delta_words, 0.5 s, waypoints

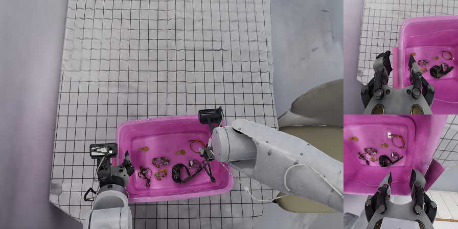R 163 822 75, -3 100 0, 99 3 11, 50. L -132 826 69, -7 70 71, 100 0 9, 45. Camera 996, 4 97 23, 100 -4 0

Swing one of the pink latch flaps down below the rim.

R open 1 L right 23 up 47 cw 9 open 1
